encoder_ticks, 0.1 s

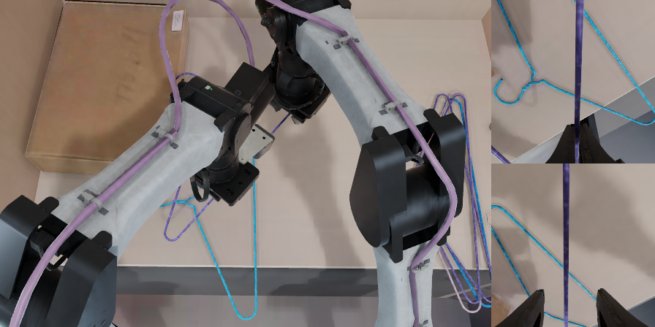R joints 21 125 114 -80 0 59, 393 -56 154, -2 0 -100, -61 -79 1, 36. L joints -31 98 74 -67 0 8, 260 55 145, -1 1 -100, -63 -78 0, 3. Camera 18 15 836, 38 0 -93, 1 -100 0
2289,3476,3350,1140,2046,2716,36,1698,3165,2896,1283,2049,2141,3

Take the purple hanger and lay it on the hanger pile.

2294,3481,3334,1161,2053,2733,36,1697,3168,2897,1283,2049,2140,0
